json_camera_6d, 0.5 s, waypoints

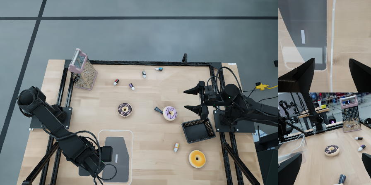R 222 32 891, -99 -2 15, 11 -79 60, 80. L -199 282 847, 7 41 91, -100 0 8, 42. Camera 1034, 0 -41 -91
{"right": {"position": [0.222, 0.032, 0.891], "rotation": [-0.110, -0.606, -0.788, 0.110, -0.795, 0.597], "gripper": 0.080}, "left": {"position": [-0.199, 0.282, 0.847], "rotation": [-0.029, 0.913, -0.406, -0.997, 0.003, 0.077], "gripper": 0.042}}

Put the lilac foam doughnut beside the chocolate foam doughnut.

{"right": {"position": [0.202, 0.057, 0.982], "rotation": [-0.655, -0.552, -0.516, 0.254, -0.804, 0.537], "gripper": 0.080}, "left": {"position": [-0.199, 0.282, 0.847], "rotation": [-0.028, 0.913, -0.406, -0.997, 0.004, 0.077], "gripper": 0.043}}
